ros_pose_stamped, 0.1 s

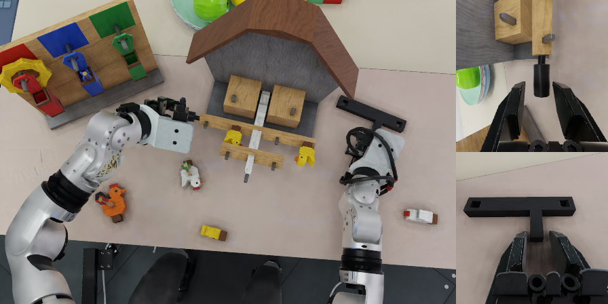R 384 -313 12, 83 -29 -48, -33 -94 1, 25. L 385 57 78, 46 -49 -74, -80 13 -58, 31. Camera 141 -49 820, 24 2 -97, 7 -100 0
right_pose: {position: {x: 0.3840, y: -0.3127, z: 0.0125}, orientation: {x: 0.849, y: -0.143, z: 0.501, w: 0.088}}
right_gripper: {position: 0.0248}
left_pose: {position: {x: 0.3852, y: 0.0566, z: 0.0778}, orientation: {x: -0.553, y: 0.752, z: -0.357, w: 0.041}}
left_gripper: {position: 0.0309}

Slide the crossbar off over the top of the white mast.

right_pose: {position: {x: 0.3628, y: -0.2958, z: 0.0381}, orientation: {x: 0.840, y: -0.088, z: 0.528, w: 0.086}}
right_gripper: {position: 0.0273}
left_pose: {position: {x: 0.3728, y: 0.0642, z: 0.0933}, orientation: {x: -0.553, y: 0.752, z: -0.357, w: 0.034}}
left_gripper: {position: 0.0321}
